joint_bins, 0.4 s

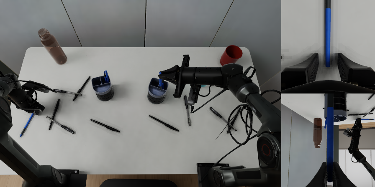R joints 6 93 -55 76 58 66, 341 -101 257, 29 85 -44, -95 32 0, 6. L joints 29 123 -74 8 52 40, 308 478 14, -17 5 -98, 33 94 0, 33. Camera 11 -8 863, 40 -1 -92, -3 -100 0

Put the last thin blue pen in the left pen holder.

125 134 121 126 131 127 0 130 127 130 129 127 129 0
